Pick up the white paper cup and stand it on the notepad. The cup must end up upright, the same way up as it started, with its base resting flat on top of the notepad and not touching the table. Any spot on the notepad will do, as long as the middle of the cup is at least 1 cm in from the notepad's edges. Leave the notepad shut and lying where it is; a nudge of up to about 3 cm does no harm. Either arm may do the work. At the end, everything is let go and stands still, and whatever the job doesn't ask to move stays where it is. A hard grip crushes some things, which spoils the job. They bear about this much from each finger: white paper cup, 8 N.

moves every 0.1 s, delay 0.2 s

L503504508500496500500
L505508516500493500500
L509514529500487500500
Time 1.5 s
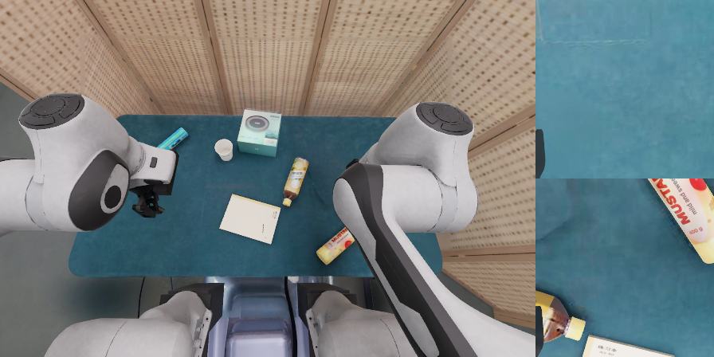C569 R555642291499600496502496400085e557553176 L432639293498600499497499400085e431553176

L513520539499483500500
L515523543498482499500
L516526547497480499500
L515527549497479499500
L513526548498480499500
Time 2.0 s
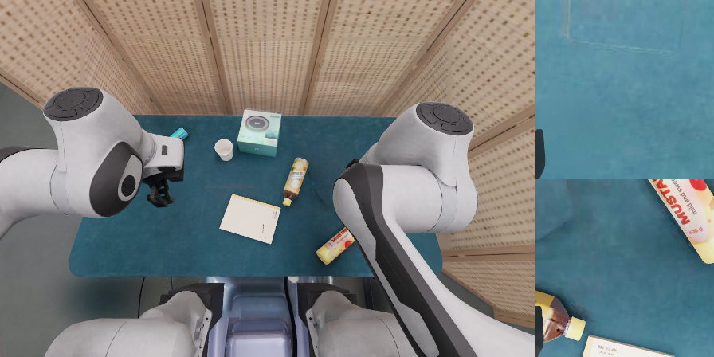C569 R555642291499600496502496400085e557553176 L435643302498600502512502401085e432550185

L514526548498479499500
L514526547498479499500
L514525546498479499500
L515526546499480498500
L515527547499479498500
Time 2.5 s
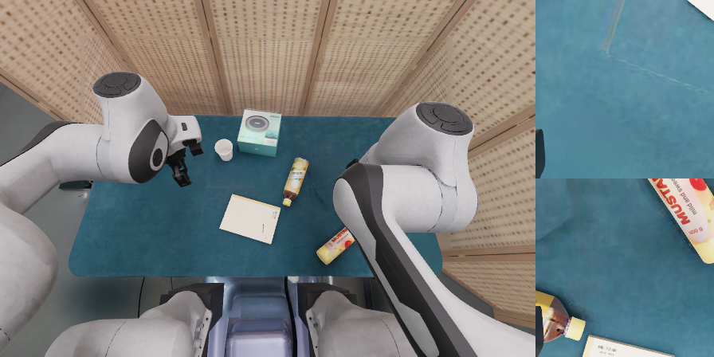C569 R555642291499600496502496400085e557553176 L439651317498600501536501407085e433546205

L514528545499480498500
L514529546499479499500
L513531546499479499500
L512531545499480500500
L511533545499480500500
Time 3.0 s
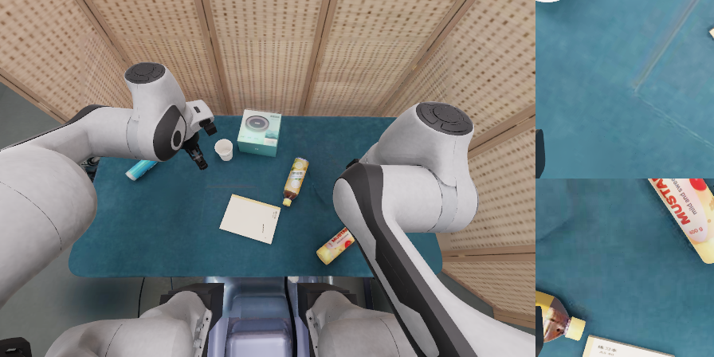C569 R555642291499600496502496400085e557553176 L444659332500600501558501419085e434547223

L510534545499480501500
L510534543499481501500
L510534540500482501500
L510533536500484501500
L509530531500486502500
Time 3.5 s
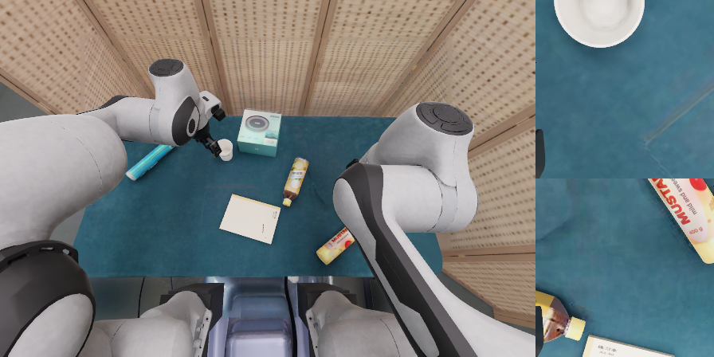C569 R555642291499600496502496400085e557553176 L448668344501600500575499434085e433551239

L507525526500489502500
L506521522500491502500
L503515516500493502500
L501513514500495502500
L500512512500496502500
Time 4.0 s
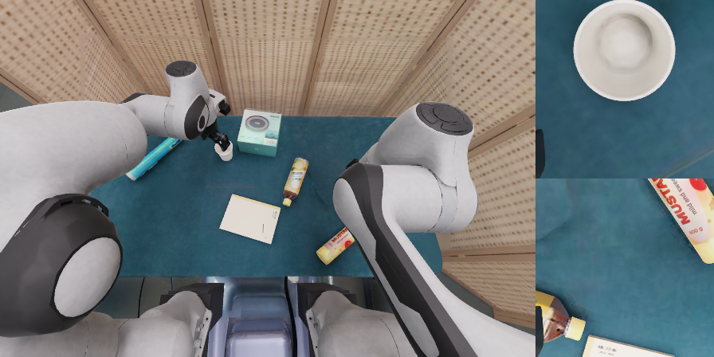C569 R555642291499600496502496400085e557553176 L451677354501600500585499448085e434557251

L500512512500497502500
L500513512500497502500
L501514512501497502500
L501515512501497502500
L500513510501498502500
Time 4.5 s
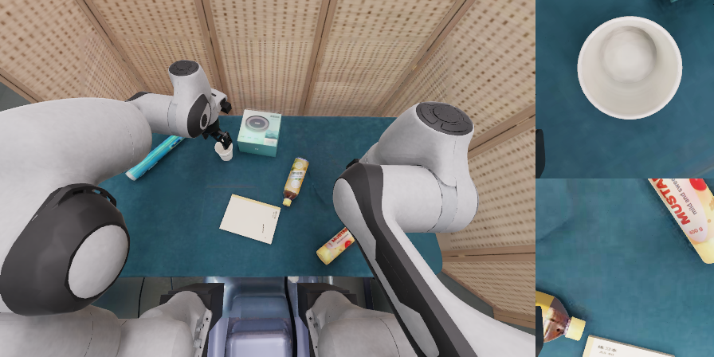C569 R555642291499600496502496400085e557553176 L452679356502600499587498451085e434559255

L499511508500498503500
L499508507500499503500
L499507506
L499506505
L498506505
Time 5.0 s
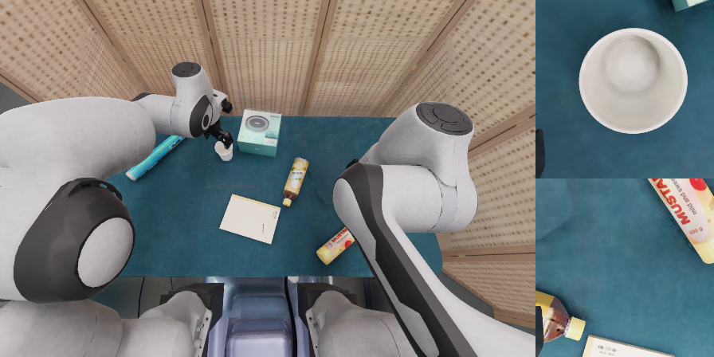C569 R555642291499600496502496400085e557553176 L453681358502600500588498452085e434560257

L499506504
L499505503
L500503502
hold
hold
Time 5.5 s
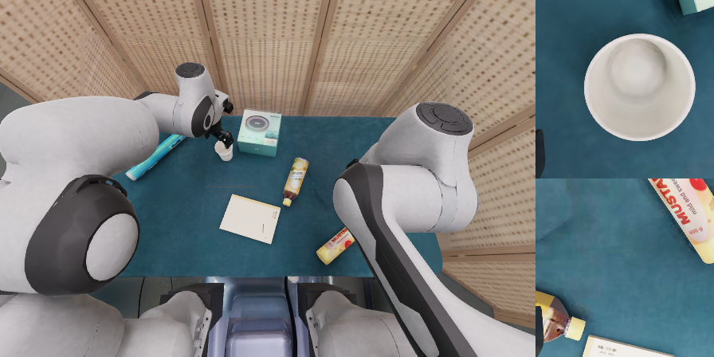C569 R555642291499600496502496400085e557553176 L452683359500600500588500453085e434561258

L499498499
L499498499
L500498498
L500498498
L500498498
L500498498
L500498498
L500498498
L500498498
L500499498
L500499498
L500500498
L500500498
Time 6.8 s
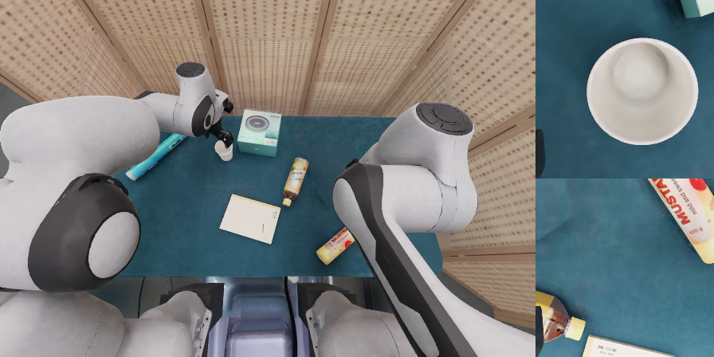C569 R555642291499600496502496400085e557553176 L452683360499600500588500453085e435561259

L500500498
L500500498
L504505501
L509509505
L511523508
L512537510
L509544511
L506545512
L502542513
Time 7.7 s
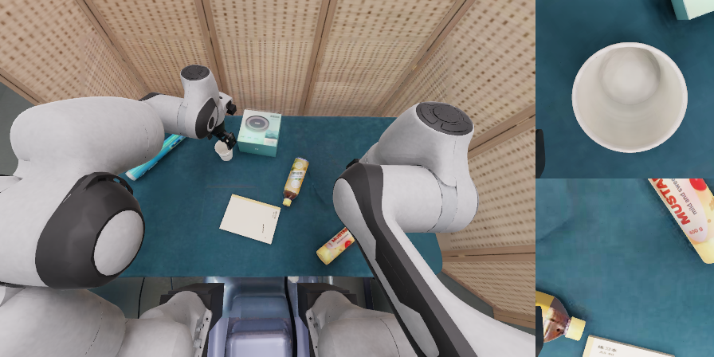C569 R555642291499600496502496400085e557553176 L454685359499600499588500452085e435562259

L500536513
L500531514
L500528514
L501521514502499500481
L501515513502499500481
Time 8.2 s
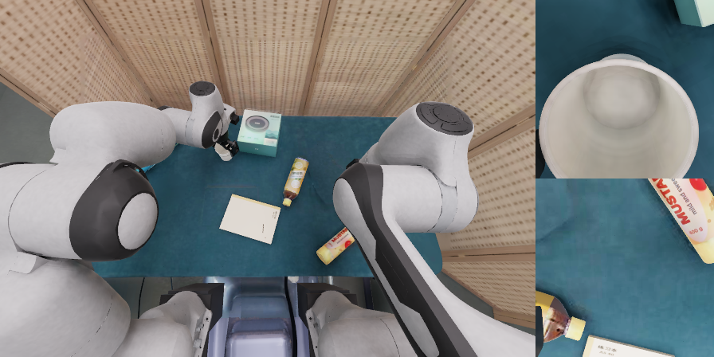C569 R555642291499600496502496400085e557553176 L455699359500600498588500452085e436568266

L501509513502499500483
L502507512
L502507511
L501507511
L501507510
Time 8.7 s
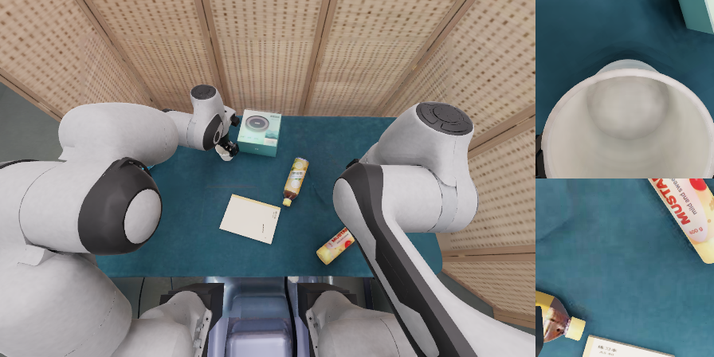C569 R555642291499600496502496400085e557553176 L455702360500600499588500452066e436569268

L500507508
L500506505
L499505502
L499503500
L500496499
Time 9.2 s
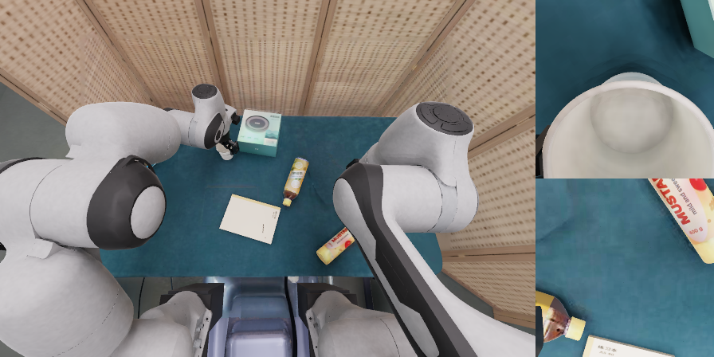C569 R555642291499600496502496400085e557553176 L456703362500600500588500453066e436571269

L500488499
L500475499
L500463499
L499459496
L499457493
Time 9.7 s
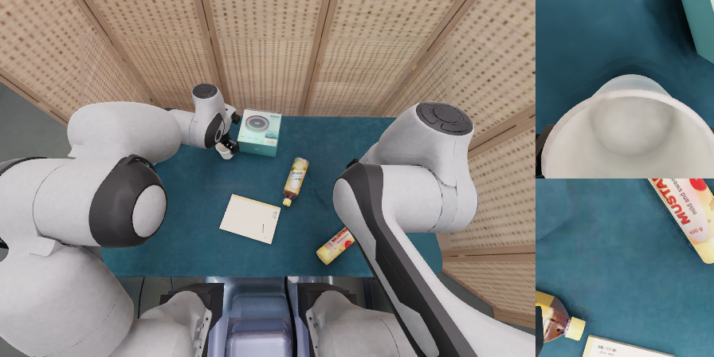C569 R555642291499600496502496400085e557553176 L456702364500600501588501453066e436571269

L500467491
L501477490
L501486489
L501491488
L501491488
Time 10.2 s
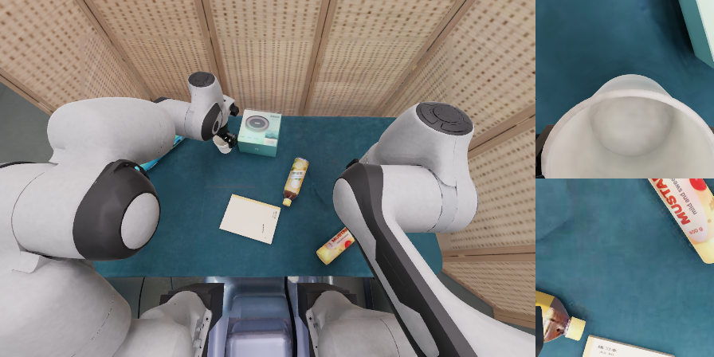C569 R555642291499600496502496400085e557553176 L455693365499600502588502453066e436568266

L501491489
L502491490
L502491491
L503494493
L502497494
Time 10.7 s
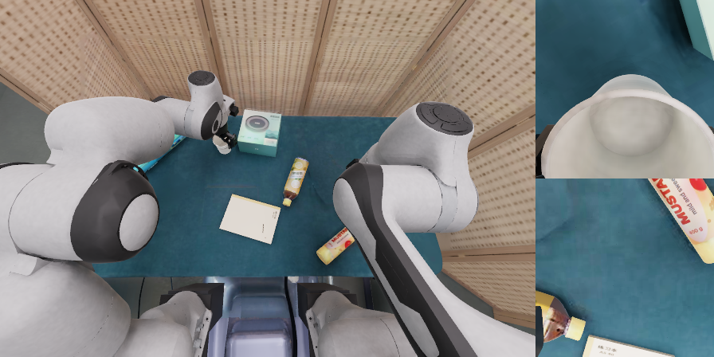C569 R555642291499600496502496400085e557553176 L455692364498600501588502453066e436567265

L501500496
L500502499
L500502501
L500502503
L500501503
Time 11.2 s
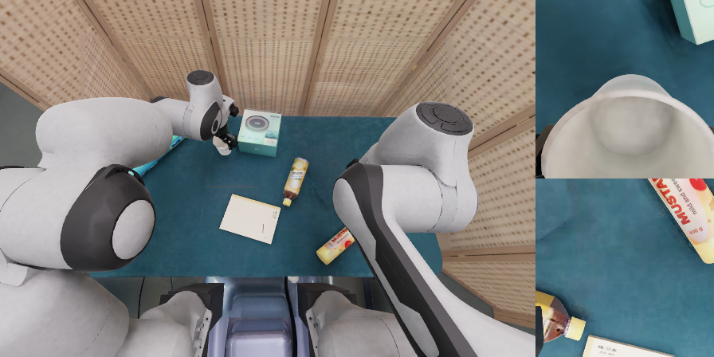C569 R555642291499600496502496400085e557553176 L456691362499600500589501454066e436565263

L499501503
L499501503
L499501503
L500501503
L500501503
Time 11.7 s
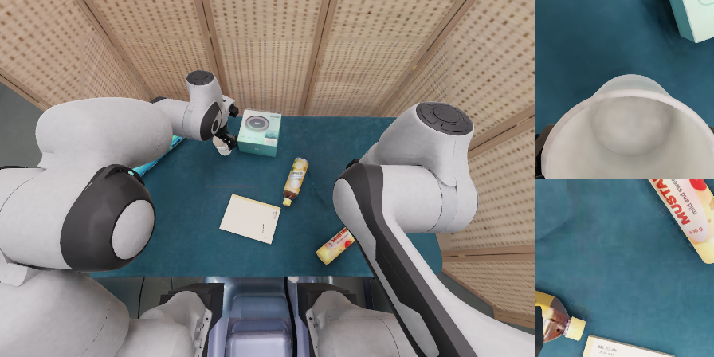C569 R555642291499600496502496400085e557553176 L456691362499600500588500453066e436565263

L501501503
L501501503
L501502502
L501502502
L501502502
L503502494499501500500
L506501486499503500500
L511500473500505500500
L515500460500507500500
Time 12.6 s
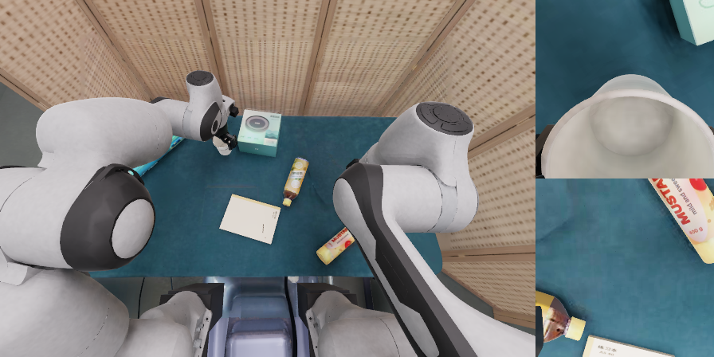C569 R555642291499600496502496400085e557553176 L456691362500600500588500452066e436565263

L514497455500507501500
L513494448500508501500
L512491446501508501500
L513490443501509502500
L508490455501506502500
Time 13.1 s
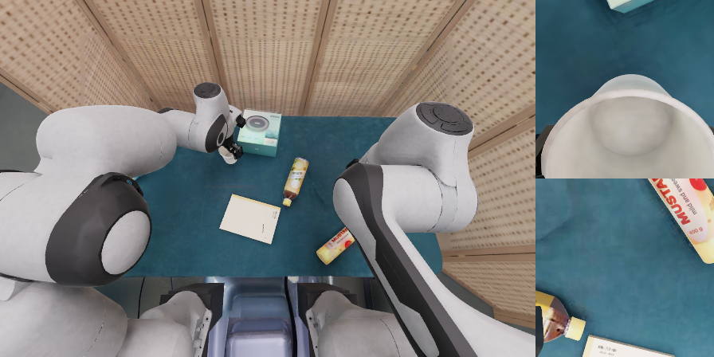C569 R555642291499600496502496400085e557553176 L462693352501600499584499445066e437562260

L509491454501506502500
L509492454501507501500
L512493449501508501500
L508494458501506501500
L509493455501506501500
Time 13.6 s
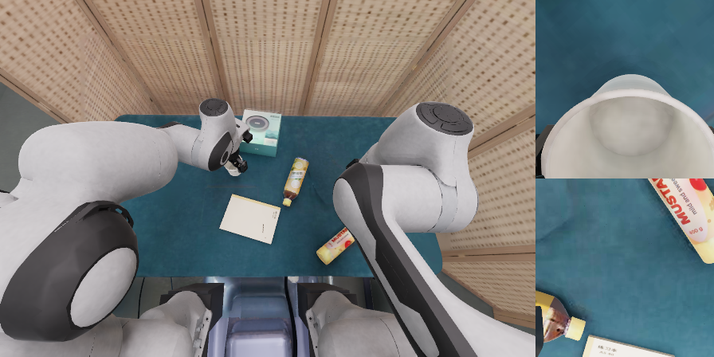C569 R555642291499600496502496400085e557553176 L468692338501600499578499438066e438557251

L510493453501507501500
L512493449501508501500
L508493458501506501500
L508493456501506501500
L509493455501507501500
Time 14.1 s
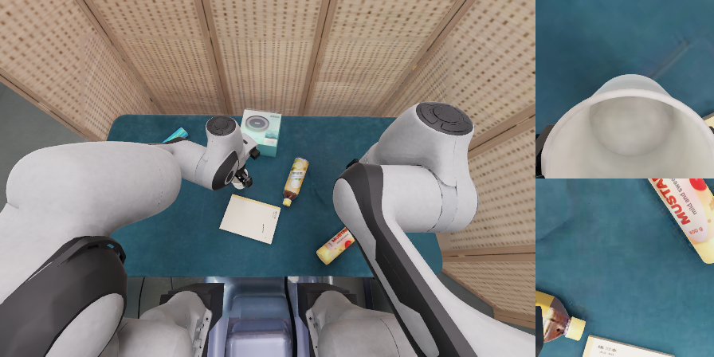C569 R555642291499600496502496400085e557553176 L474692324501600499573499431066e439553244

L511494450501508501500
L508494459501506501500
L508496457502506501500
L508498455502507501500
L510500451501508501500
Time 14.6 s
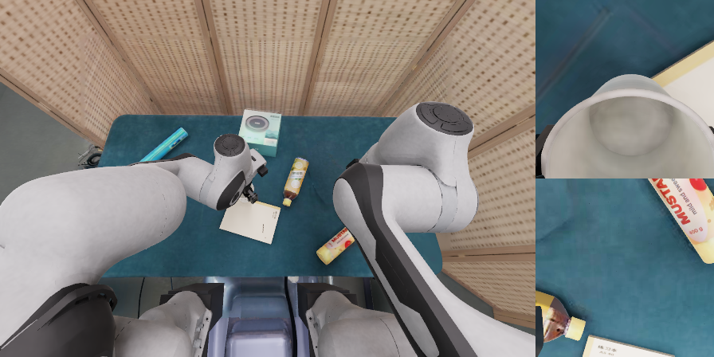C569 R555642291499600496502496400085e557553176 L479692311501600499567499425066e441550236

L510508450501507501500
L509514452501505501500
L504517465
L500517475
L497517486
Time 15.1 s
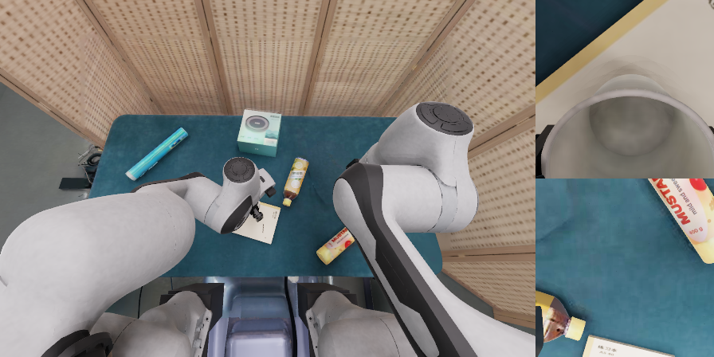C569 R555642291499600496502496400085e557553176 L485695296500600499559499419066e442549231

L497517492
L498514495
L498511496
L497507497501498502519
L496504498501498502519
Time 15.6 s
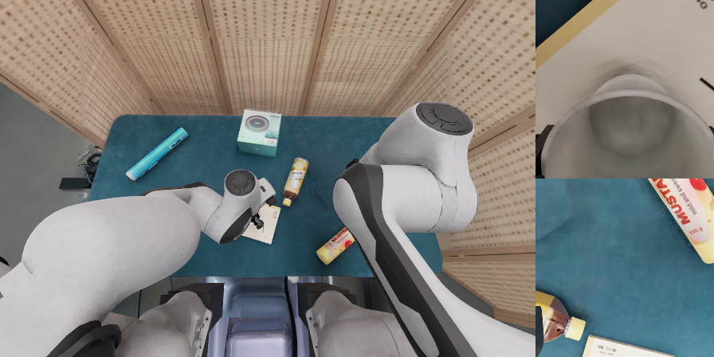C569 R555642291499600496502496400085e557553176 L485700292501600499559499419066e443550233

L496503499501498502517
L496502498501498502505
L496502498
L498502497
L499502497
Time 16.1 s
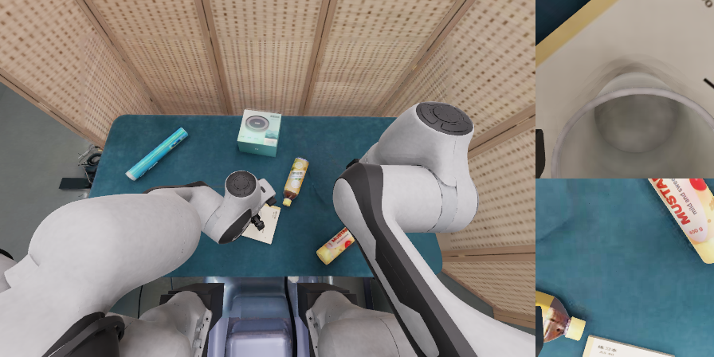C569 R555642291499600496502496400085e557553176 L485701292500600500559500420085e443550234

L500501497
hold
hold
hold
L499492501
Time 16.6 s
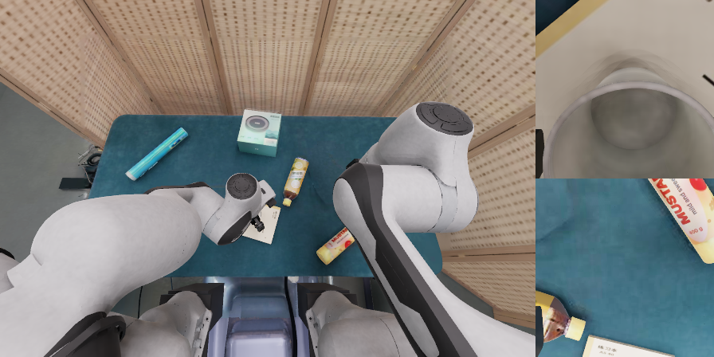C569 R555642291499600496502496400085e557553176 L485702291499600500560500420085e444550233

L499485501
L499467501
L499451500
L500436499
L502427498
L503435497
L503447495500503499500
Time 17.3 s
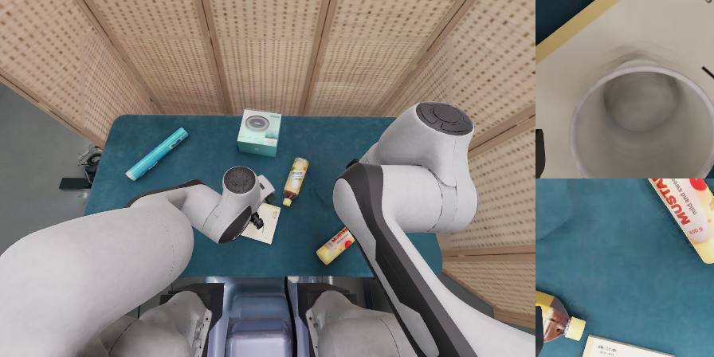C569 R555642291499600496502496400085e557553176 L484692293499600500562501421085e442548225

L503467494499503498500
L503482494498503498500
L503492494497502498500
L503496493496502498500
L503497493496502498500
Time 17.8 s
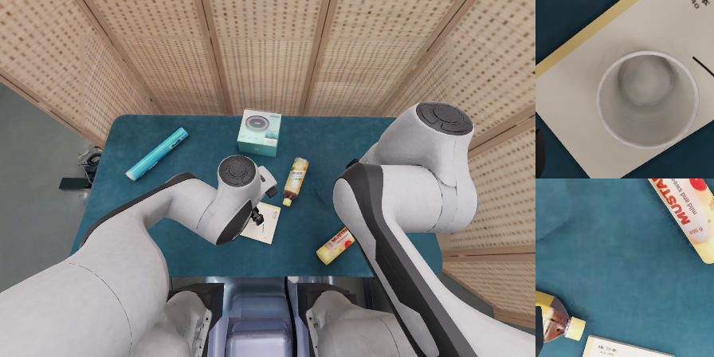C569 R555642291499600496502496400085e557553176 L484677293498600503561504421085e438546209

L503496494497502498500
L503496496498502498500
L502495498
L502495499
L501496500
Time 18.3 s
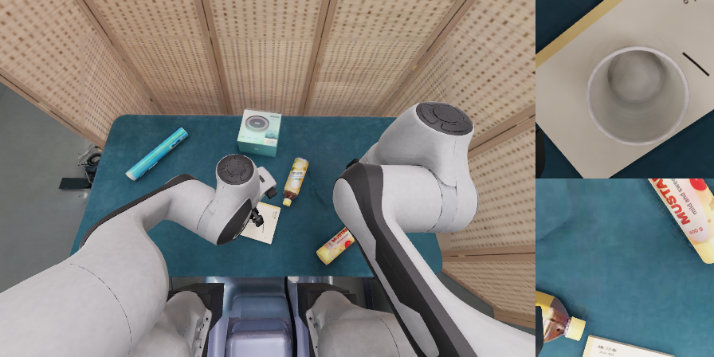C569 R555642291499600496502496400085e557553176 L484678292500600500561500420085e438546209

L501497500
hold
hold
hold
hold
